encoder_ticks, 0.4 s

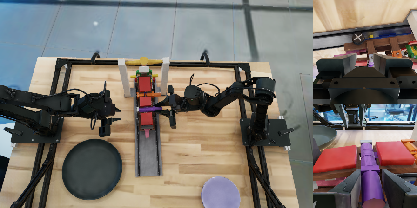R joints -18 109 34 60 -19 -7, 84 -15 95, -3 97 -26, 100 3 -1, 24. L joints 12 66 29 -7 -6 7, 45 146 112, 16 -71 -69, 99 8 15, 31. Camera -307 -1 1037, 40 -1 -92, 1 -100 2
1844,3293,2433,2736,1831,1972,24,2182,2798,2381,1971,1982,2132,31

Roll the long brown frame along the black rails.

1830,3299,2441,2735,1819,1967,24,2182,2798,2381,1971,1982,2132,31
